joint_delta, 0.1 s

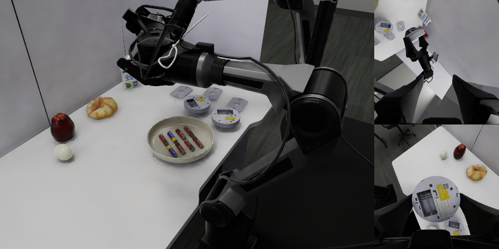R joints 32 111 -101 28 61 -32, 359 27 246, 15 60 -79, 84 -49 -22, 97. L joints 6 56 -49 -86 56 -48, 271 149 403, 62 -78 -10, 63 42 66, 63. Camera -159 683 651, 43 -67 -60, -84 -54 -1

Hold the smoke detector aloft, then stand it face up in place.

R513440502610471595482 L496495498504492495499
